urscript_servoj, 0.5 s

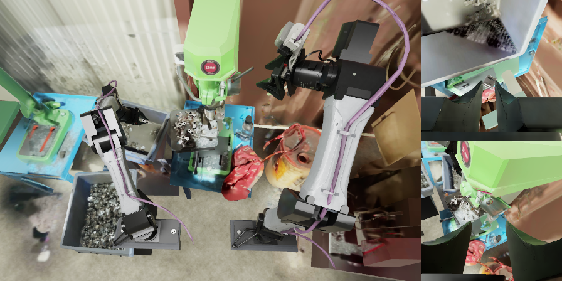R joints -16 87 117 -74 -65 -60, 330 -147 423, 54 79 -29, 84 -46 29, 52. L joints 23 150 114 -40 20 -54, 507 320 -66, 34 -23 -91, 89 -23 39, 18. Camera -82 -18 831, 48 1 -88, 2 -100 0
servoj([-0.2731, 1.5260, 2.0357, -1.2879, -1.1392, -1.0405]) # right
rq_move(103) # right
servoj([0.3996, 2.6136, 1.9860, -0.7023, 0.3538, -0.9391]) # left
rq_move(202) # left

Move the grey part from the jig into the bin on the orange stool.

servoj([0.4511, 2.8561, 2.1585, -0.5618, 0.3360, -0.8125]) # left
rq_move(255) # left
